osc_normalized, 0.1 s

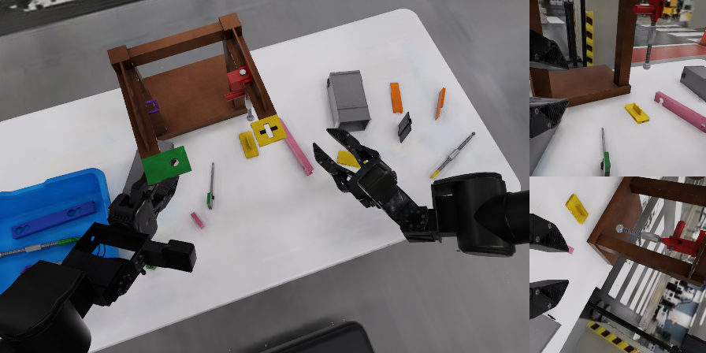R 502 -207 128, 91 26 -32, 37 -86 36, 33. L 536 106 143, 72 -52 -46, -45 16 -88, 33. Camera 227 17 817, 33 -11 -94, -32 -95 0

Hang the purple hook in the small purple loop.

[-0.034, -0.096, -0.013, -0.068, 0.036, 0.051, 0.37, -0.013, 0.106, -0.010, 0.044, 0.078, 0.029, 0.36]
